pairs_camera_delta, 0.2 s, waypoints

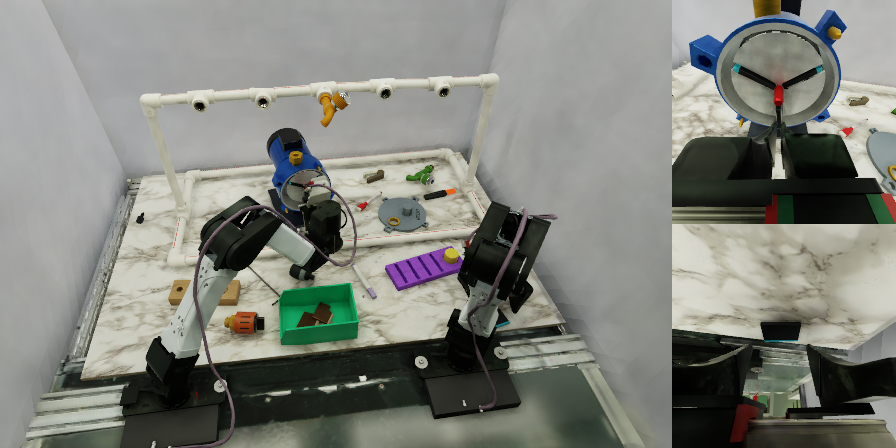R 380 205 1006, 1 72 69, 94 -24 24, 84. L -73 -50 1165, -33 -66 67, 94 -27 20, 6. Camera 886, 0 -72 -70

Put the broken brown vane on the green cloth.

R: grip=+1 | L: position x=-3 y=+5 z=+17 rotation rx=-1.1 ry=-1.0 rz=+1.1 grip=-6
